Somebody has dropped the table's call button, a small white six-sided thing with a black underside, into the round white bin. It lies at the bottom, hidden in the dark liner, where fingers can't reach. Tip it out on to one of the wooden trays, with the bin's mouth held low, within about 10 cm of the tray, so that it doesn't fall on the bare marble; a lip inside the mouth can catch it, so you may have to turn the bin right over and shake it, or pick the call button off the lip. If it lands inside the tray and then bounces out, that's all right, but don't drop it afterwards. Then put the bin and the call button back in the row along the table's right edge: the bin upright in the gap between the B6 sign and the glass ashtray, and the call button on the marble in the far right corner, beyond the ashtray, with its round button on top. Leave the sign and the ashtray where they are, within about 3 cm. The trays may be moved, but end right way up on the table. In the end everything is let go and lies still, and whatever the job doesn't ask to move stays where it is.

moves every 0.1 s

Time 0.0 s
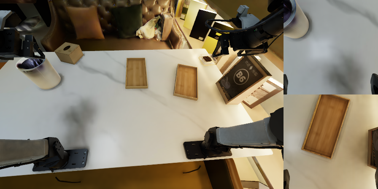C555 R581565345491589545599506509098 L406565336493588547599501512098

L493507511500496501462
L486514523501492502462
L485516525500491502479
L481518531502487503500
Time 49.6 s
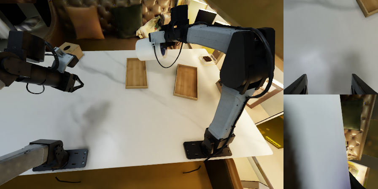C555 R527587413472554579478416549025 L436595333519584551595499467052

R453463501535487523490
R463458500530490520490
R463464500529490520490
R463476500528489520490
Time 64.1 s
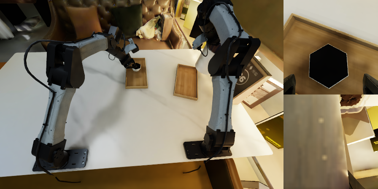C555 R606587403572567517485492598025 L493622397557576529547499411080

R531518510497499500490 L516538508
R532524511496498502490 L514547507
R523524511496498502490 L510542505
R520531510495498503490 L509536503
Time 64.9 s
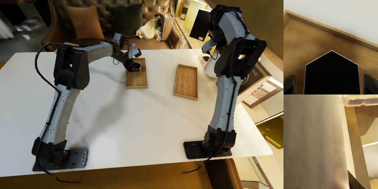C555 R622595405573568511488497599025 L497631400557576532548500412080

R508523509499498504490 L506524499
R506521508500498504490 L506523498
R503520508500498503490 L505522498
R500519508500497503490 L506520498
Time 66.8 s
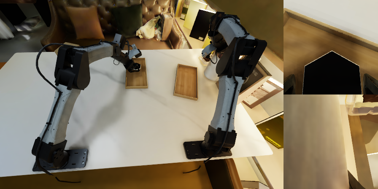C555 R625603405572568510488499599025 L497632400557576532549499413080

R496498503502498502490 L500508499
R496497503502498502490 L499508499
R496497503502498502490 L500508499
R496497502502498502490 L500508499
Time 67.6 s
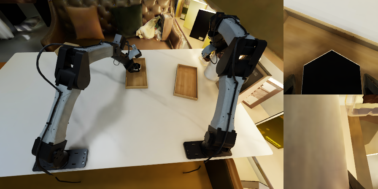C555 R625603405572568510487499599025 L497633400557576531549499413080

R497497502502499502490 L500506499
R497497502502499502490 L500505499
R497497502502499502490 L500505499
R496497502502499502490 L500505499
R496497502502499502490 L500505500
R497497502 L501504500
R497497502 L500504500
R497497502 L500503500
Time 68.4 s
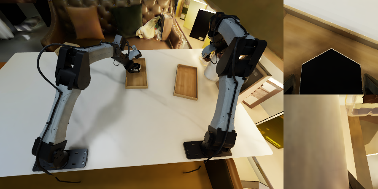C555 R625603405572568510487499599025 L497634399557576531549499413080

R497497502 L500502500
R497497502 L501502500
R497497502502499502535 L501502500500501500467
R497497502502499502535 L501502500501501500467
R497496502502499502529 L500502500501501500482
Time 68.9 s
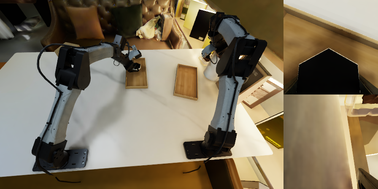C555 R625603406572569510487499599058 L497634399557576531549499413061

R497497501 L500501501501501500487
R497497501 L500502500500501500487
R497496501 L501502500500501500487
R497497501
R490488499 L499485500501501500490
R483478497501498501500 L496469499503501500490
R479469494 L495459495500501498490
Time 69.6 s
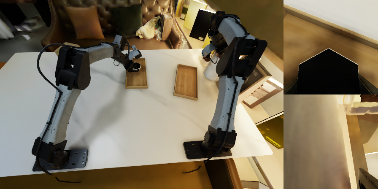C555 R624601406572568511487498599059 L497634399557576531549499413061

R475462491502499500500 L495448490498500497490
R471457487503500499500 L495444485494499495490
R471456482503500498500 L495441482492498493490
R480464483502501498500 L497442488496498492490
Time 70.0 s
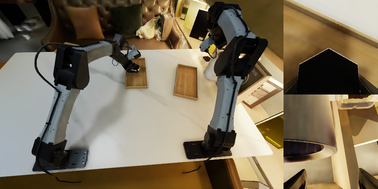C555 R616591405571568516483494598059 L495632394556580523550489414061

R481465483503502497500 L498443487495497491490
R479466483503502497500 L498447485493496491490
R481472485502502497500 L498452485493497491490
R474469486503500498500 L496457481490496491490
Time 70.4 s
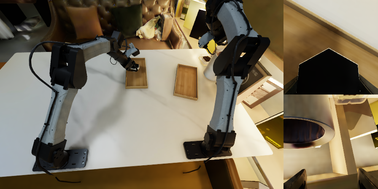C555 R609583402572567519482491598059 L495627391558579518553479418061

R470467486504499499500 L495460477488495491490
R477474487503500499500 L496462480491496493490
R472480492505498503520 L497460481491496493490
R467486496505496507520 L498458481491496492490
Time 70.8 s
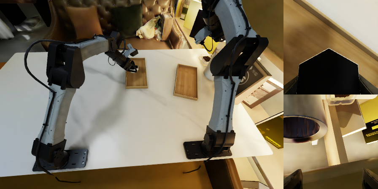C555 R601576401571566525479487597073 L493626387560579511557468424061

R465490498505495509511 L497458481491496492490
R458496506506492512500 L496457477488494492490
R455501511508490514500 L495456475487493491490
R458502513508491515500 L495457475486493492490
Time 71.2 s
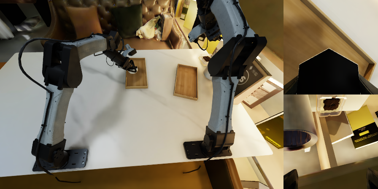C555 R590576403563571533472481594079 L492623382562578505560457433061

R455501515510490516500 L495458473485493492490
R451499518512489517500 L496458473484493491490
R454499516511489516500 L496460473485493492490
R450496515512488517500 L495459472484493492490
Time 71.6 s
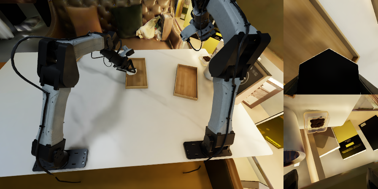C555 R579576405550575543465472589079 L491620377565576498563445446061

R448495514512487518500 L495458471483492492490
R453497512510489517500 L496460474485493492490
R449496511510488518500 L496460472484492492490
R447497509510487518500 L496461471483492492490
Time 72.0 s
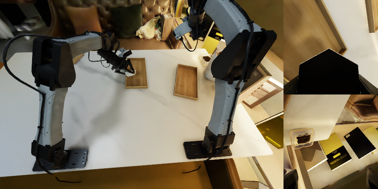C555 R567576407535577553460461583079 L490618371567573491565435461061

R451499506509488517500 L496462473484493493490
R448496504510486518500 L496461474484492492490
R446494503511486519500 L496461472483492492490
R451493502510487517500 L496463473484492493490
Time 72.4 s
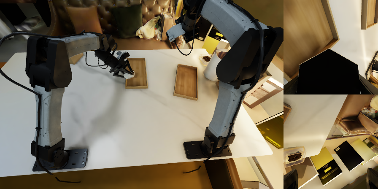C555 R555578406519578560455453576079 L489616366570569484566428478061

R448492500510486518500 L496462473484492493490
R445493498510485519500 L496462473482492493490
R450494497509486517500 L496464474484493493490
R448493494509485518500 L496464474483492493490
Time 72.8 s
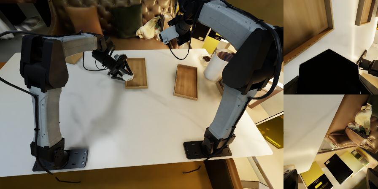C555 R544579403502576565452444567079 L487614361573565479566425495061

R447493492509484519500 L496465472481491493490
R452493491508485517500 L497464474483492494490
R450492488509484518500 L497464475483492494490
R449492485509483518500 L496464474482492493490
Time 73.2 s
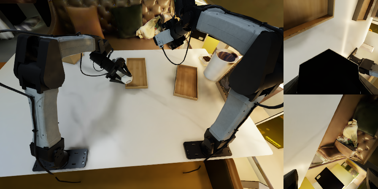C555 R533581398485572567450436558079 L486613356575560474565425513061

R453493485508484517500 L496466475483492494490
R452491482508483518500 L496466475482492494490
R452491480508482519500 L497466475481491494490
R456493479507483517500 L497466476482492494490
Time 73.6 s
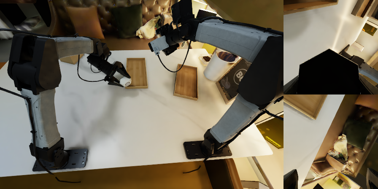C555 R523584391468567567450428548079 L485612351578555470562428530061

R455492475507483517500 L496467476482491494490
R456492472508482518500 L496467477481491494490
R459492472507483517500 L497467478482492494490
R460492469507482517500 L498467480483492494490
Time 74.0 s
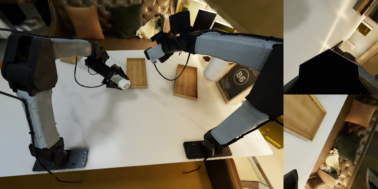C555 R515587382452561563451422539079 L484611347581549467559434546061

R460491468507481517500 L498468480484492494490
R463493466506481517500 L497468481485493495490
R465493464506481517500 L497469485488494495490
R467493461507480517500 L498470488490495495490
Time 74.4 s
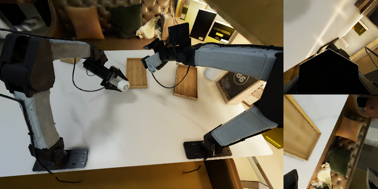C555 R508590372438554557454416529079 L483611344583544466556439556061

R469493460506481516500 L498471488492496495490
R470493458506480516500 L499471489494496495490
R472493457506480516500 L499471490495497495490
R475494455506480515500 L499471491497497495490
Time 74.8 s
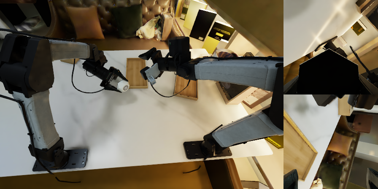C555 R503593360425546548458411519079 L483611343584543465555442560061

R477495453506480515500 L499476494498498496490
R479494452506479515500 L498480496499499498490
R481495451506479515500 L498483497500500499490
R484495452505480514500 L498483497
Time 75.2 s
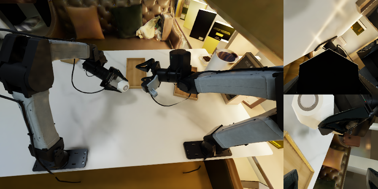C555 R499598347415538537463408510079 L483610343584543465555442560061

R486494455505481513500 L498483497
R488492461504483512500 L499483497
R490489471504487510500 L499483497
R491490474503488509500 L499482497
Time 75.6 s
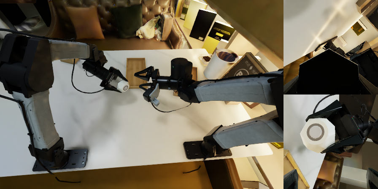C555 R498599339409531528469405502079 L483611343583543465555442560061

R492492476502489508500 L499482497
R493494479501491507500 L499482497
R494494483500492506500 L499482497
R495494487499494505500 L499482497
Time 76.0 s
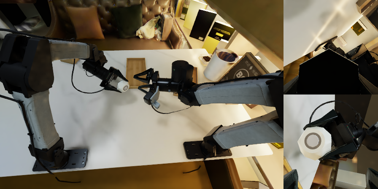C555 R497598336407527525472404499079 L483610343583543465555443561061

R496494489499494504500 L499483498
R496496489498494503500 L499484498
R496500490497495502500 L499487498
R497503491496495502500 L499489499
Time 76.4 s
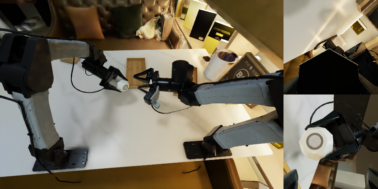C555 R497598335407526525472404498079 L483609342583542464555443561061

R498506492496496501500 L499490499
R498509492495496501500 L499490499
R498512493494496500500 L499490500502499498490
R499514494494496500500 L499490500502499498490
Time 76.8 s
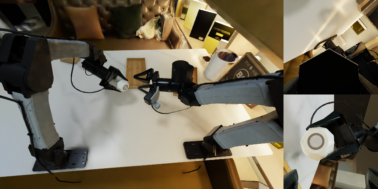C555 R497598335407527524472404499079 L483609342583542464555444561061

R498513494494496500500 L499490500
R498513493494496500500 L499491500
R497511492494496500500 L500492500
R497510493495496501500 L500493499
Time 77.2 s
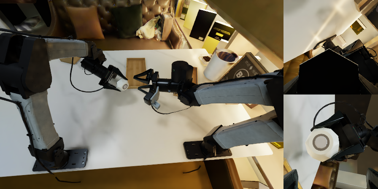C555 R497599335407527524472404499079 L483607342584543465555442561061

R498510493495496501500 L500495499
R498510493495496501500 L500497499
R498510493495496501500
R497509493495496501500
R497509493495496501500 L501498499
R497509493495496501500 L501498499
R497509493495496501500 L501498499
R497509493495496501500
R498509493495496500500 L501498499
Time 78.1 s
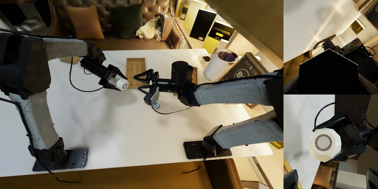C555 R497599335407527524472404499079 L483607342584543466554442560061

R498509493494496500500
R498509493494496500500
R497510493495496500500
R497510493495496500500
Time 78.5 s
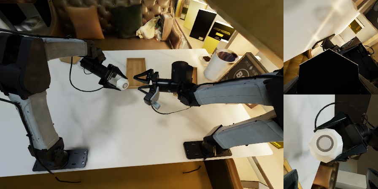C555 R497599335407527524472404499079 L483606342584542466554441560061

R497509493495496500500
R498509493495496500500 L500502499
R488515492493494501500 L500502499
R478522490492493502500 L499502499
R469523493493493502500
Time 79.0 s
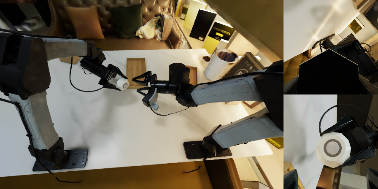C555 R494604334407530521470405503079 L483606342584542466554441561061

R464515497497495504500
R465502505501498506500
R468495510503500506500
R477494509502501505500
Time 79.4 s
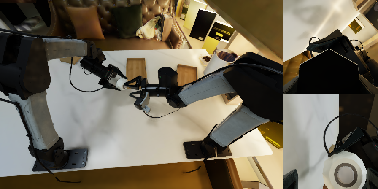C555 R485608333406529517471404502079 L483606342584542466554441561061

R481496508501501504500
R483499507499501504500
R484501505498500503500
R486501504498500503500
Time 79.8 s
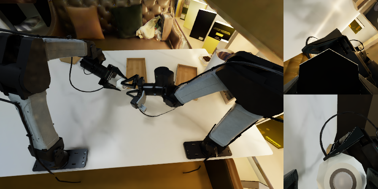C555 R482608335406528518472404501079 L483606342584542466553441561061

R489499503
R491499503
R492500502
R492500502
R494495507501502502500
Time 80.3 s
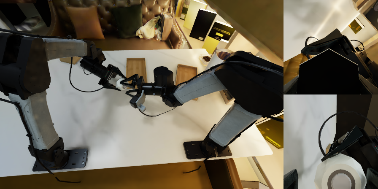C555 R482608335405527518473404501079 L483606342584542466553441561061

R496490513504505502500
R496491512503504502500
R496492509503503502500
R496493506
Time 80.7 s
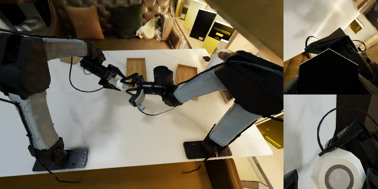C555 R482607337406527522473404501079 L483606342584542466553441561061

R495493504
R495493503
R495493503
R495493503
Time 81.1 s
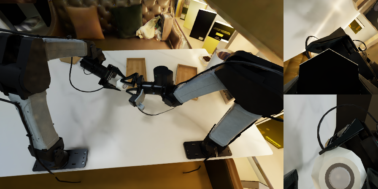C555 R482607338406527523472404501079 L483606342584542466553442561061

R495493502
R495493502
R495493502
R495493502
R495493502
R495493502
R496496501
R497498500
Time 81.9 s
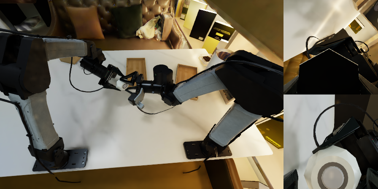C555 R481606338406526523474404499079 L483606342584542466553442561061

R498499499
hold
hold
R498499499
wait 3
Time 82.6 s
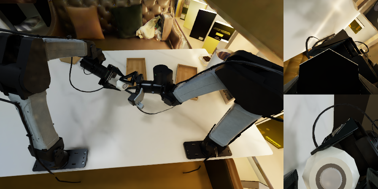C555 R481605338406525523474403499079 L483606342584542466553442561061

hold
hold
R500502501
R500502501
